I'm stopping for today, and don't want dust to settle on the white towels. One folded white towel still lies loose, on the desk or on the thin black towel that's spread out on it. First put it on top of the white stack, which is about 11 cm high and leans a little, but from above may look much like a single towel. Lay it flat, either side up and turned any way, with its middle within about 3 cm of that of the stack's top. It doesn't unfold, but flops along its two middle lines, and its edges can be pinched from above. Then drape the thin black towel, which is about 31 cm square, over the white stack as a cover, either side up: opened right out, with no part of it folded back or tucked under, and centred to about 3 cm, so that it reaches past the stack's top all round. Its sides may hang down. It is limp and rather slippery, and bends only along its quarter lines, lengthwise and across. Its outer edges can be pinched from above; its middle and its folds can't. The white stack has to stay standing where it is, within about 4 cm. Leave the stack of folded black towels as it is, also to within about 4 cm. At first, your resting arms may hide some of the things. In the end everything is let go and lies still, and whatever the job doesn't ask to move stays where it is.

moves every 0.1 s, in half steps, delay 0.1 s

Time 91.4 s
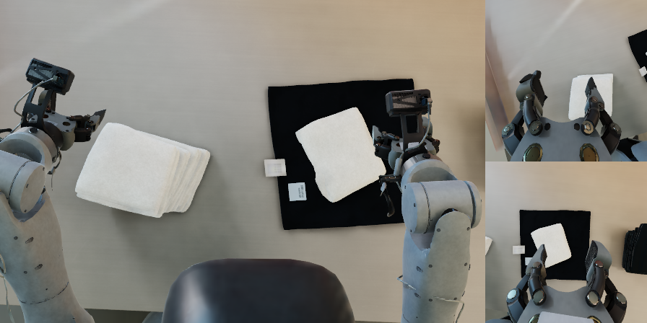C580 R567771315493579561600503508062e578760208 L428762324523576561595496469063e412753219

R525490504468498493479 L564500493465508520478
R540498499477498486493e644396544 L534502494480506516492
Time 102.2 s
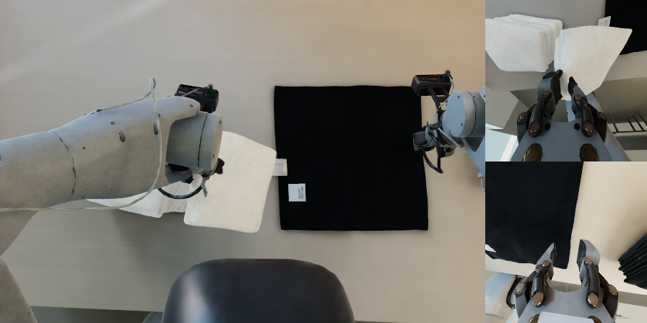C580 R591806313492600499599509507041e610703247 L475761292502600499598498482009e423644263

L440486506502514502492
L426482509502514502492
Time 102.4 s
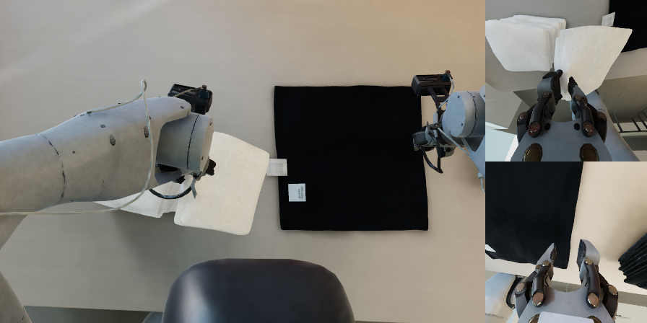C580 R591806313492600499599509507041e610703247 L470760293501600499597498478009e420643261

L454486506500508502492
L455492512502504502492
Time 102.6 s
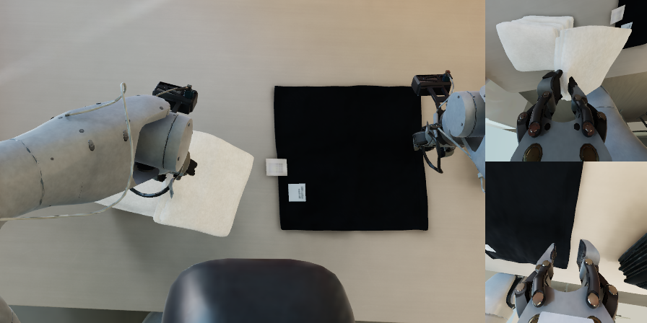C580 R591806313492600499599509507041e610703247 L464759293500600499596499474009e417641259

L442494518502506500492e455504485
L430494520500504502492e446506483
